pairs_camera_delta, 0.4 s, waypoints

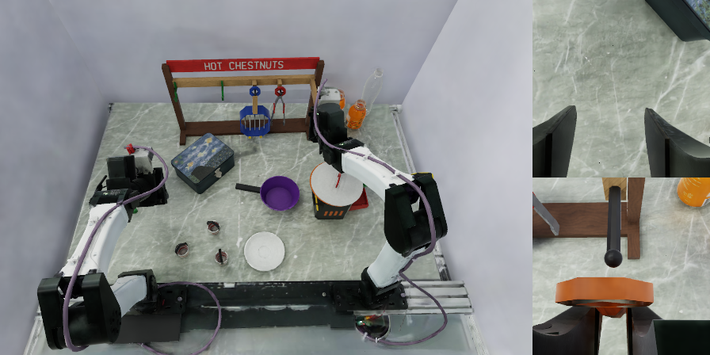R 155 -161 1003, -6 -55 83, 100 -4 5, 13. L -321 50 941, 6 -17 98, 99 -7 -7, 50. Camera 953, 3 -52 -85

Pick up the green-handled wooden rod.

R: rotation rx=-0.1 ry=+0.1 rz=+0.0 grip=-13 | L: position x=-64 y=+7 z=+16 rotation rx=-7.4 ry=-13.1 rz=-16.8 grip=-1
